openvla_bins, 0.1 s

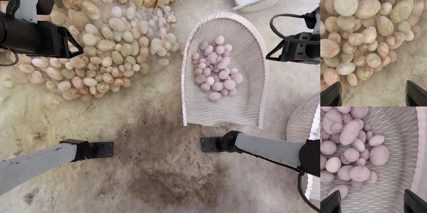R 406 -170 372, 0 -17 98, 100 8 2, 65. L -268 -167 319, 9 -24 97, 99 9 -7, 66. Camera 573, 3 -25 -97

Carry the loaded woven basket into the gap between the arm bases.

141 127 140 126 129 130 169 147 122 136 127 133 132 169
